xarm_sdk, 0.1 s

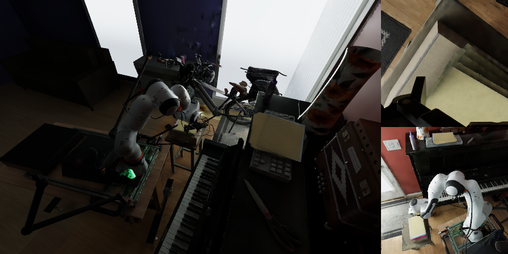R 445 -295 24, 1 3 -100, -46 89 2, 88. Camera -556 -518 1102, 69 17 -70, 23 -97 0
arm.set_servo_cartesian([445.3, -294.6, 24.4, 178.6, 1.4, -152.8])
arm.set_gripper_position(845)

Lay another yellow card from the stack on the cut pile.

arm.set_servo_cartesian([445.4, -298.4, 24.5, 179.9, 0.0, -153.2])
arm.set_gripper_position(847)
